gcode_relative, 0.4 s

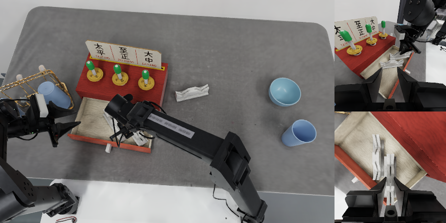R 267 110 74, 21 20 -96, 63 -78 -2, 20. L 255 286 158, 40 -78 -48, -86 -50 8, 38. Camera -1 -8 876, 38 0 -92, 5 -100 2

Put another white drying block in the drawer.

T1 G91 G1 X0.4 Y-0.5 Z-16.9 A0.0 B0.1 C0.0 S3.4
T2 G91 G1 X0.0 Y0.0 Z0.0 A0.0 B0.0 C0.0 S39.1
